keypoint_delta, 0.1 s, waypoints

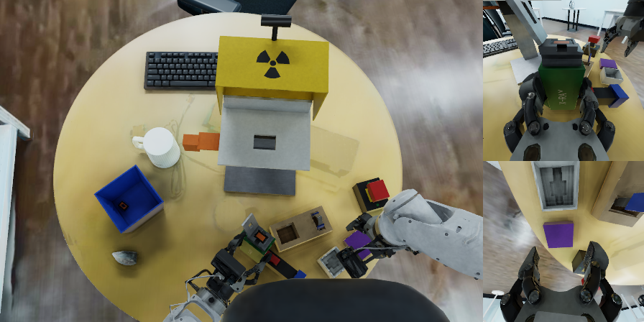R 312 967 128, -10 99 -4, -56 -2 83, 89. L 34 922 108, 63 10 77, 78 0 -63, 66. Camera 1030, 0 94 33, 100 0 0

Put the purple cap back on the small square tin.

R504500497510498497500501501 L500500500473499523528500477
